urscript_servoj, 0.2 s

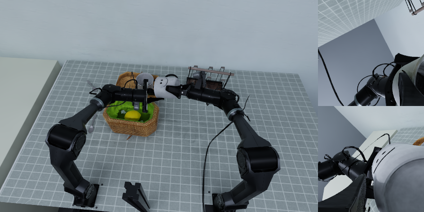R joints 7 99 -75 88 60 -64, 396 -49 301, 34 92 -18, 65 -37 -67, 99. L joints -14 103 -76 -86 62 -44, 376 3 254, 18 -95 -24, 89 6 45, 12. Camera -96 -22 911, 54 4 -84, 8 -100 1
servoj([0.1289, 1.7305, -1.3159, 1.5429, 1.0502, -1.1230]) # right
rq_move(2) # right
servoj([-0.2449, 1.7898, -1.3296, -1.5018, 1.0737, -0.7705]) # left
rq_move(224) # left

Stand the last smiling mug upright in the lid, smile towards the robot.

servoj([0.1225, 1.7280, -1.3091, 1.5353, 1.0545, -1.1524]) # right
rq_move(0) # right
servoj([-0.2370, 1.7889, -1.3313, -1.4979, 1.0807, -0.7689]) # left
rq_move(255) # left
